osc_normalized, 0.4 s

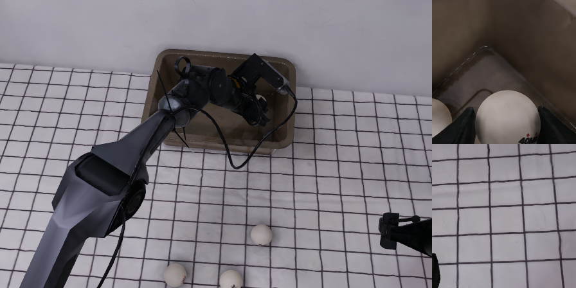R 274 -293 144, 49 1 -87, 1 -100 -1, 100. L 551 -20 56, 41 -44 -80, -71 -70 1, 39. Camera 2 8 815, 50 5 -86, 11 -99 0

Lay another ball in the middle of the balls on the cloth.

[0.000, 0.000, 0.000, 0.000, 0.000, 0.000, -1.00, -0.399, 0.246, 0.390, 0.051, 0.214, 0.157, 0.31]
